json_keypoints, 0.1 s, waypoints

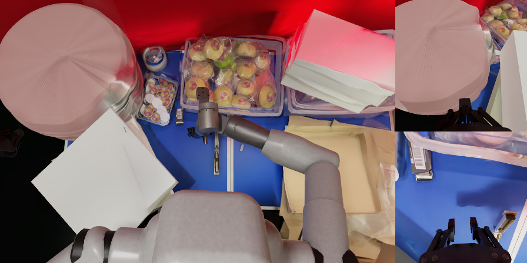R 343 48 60, -1 12 -99, 13 -98 -12, 25. L 258 532 339, 70 -40 -59, -48 -88 3, 0. Camera 123 34 1162, 21 1 -98, 7 -100 0
{"right": {"points": [343.5, 33.8, 179.5, 339.6, 70.1, 62.9, 345.6, 25.7, 57.6]}, "left": {"points": [173.8, 580.6, 410.1, 252.8, 523.4, 339.5, 262.4, 541.0, 338.9]}}

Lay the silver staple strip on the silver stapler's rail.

{"right": {"points": [329.2, -18.7, 188.8, 324.9, 13.8, 71.3, 327.0, -30.3, 67.4]}, "left": {"points": [173.2, 580.5, 409.8, 252.3, 523.2, 339.3, 261.9, 540.8, 338.6]}}
